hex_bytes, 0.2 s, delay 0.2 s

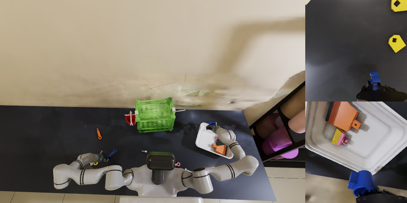R 459 1227 552, -1 82 57, -99 9 -14, 6. L -372 1339 328, 20 94 26, -79 0 62, 16. Camera 1422, -1 84 54, 100 1 0

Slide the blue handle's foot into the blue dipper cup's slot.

7C1AC782460E82784DFFF800800800800800800FFF
